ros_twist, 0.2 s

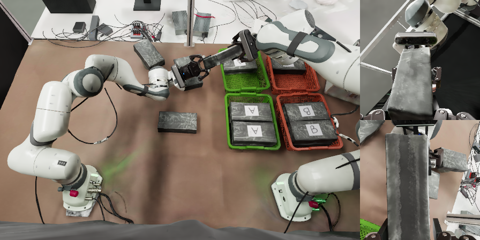R 560 -200 359, 31 56 -77, 70 42 58, 56. L 536 -100 318, -3 -79 61, -68 -43 -59, 49. Camera -171 12 1095, 44 3 -90, 4 -100 -1

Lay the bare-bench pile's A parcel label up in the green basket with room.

right_twist: {linear: {x: 0.000, y: 0.000, z: 0.000}, angular: {x: 0.00, y: 0.02, z: 0.01}}
right_gripper: {position: 0.015}
left_twist: {linear: {x: -0.002, y: 0.001, z: -0.001}, angular: {x: 0.00, y: 0.00, z: 0.00}}
left_gripper: {position: 0.010}
